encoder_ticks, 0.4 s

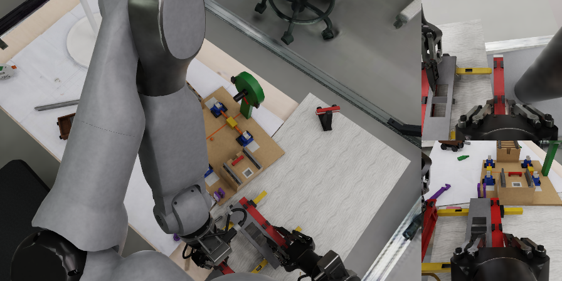R joints -72 62 14 118 -14 -27 -67, 294 13 53, 11 76 -64, 99 -15 0, 30. L joints 124 73 -47 -142 -76 6 -18, 158 56 65, -4 -38 -93, -99 14 -1, 19. Camera 91 35 1016, 29 24 -93, 64 -77 0
1230,2757,2209,3396,1889,1741,1288,30,3456,2873,1510,432,1187,2113,1840,19

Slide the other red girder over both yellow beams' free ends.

1230,2757,2209,3396,1889,1741,1288,19,3458,2852,1496,441,1198,2138,1858,0
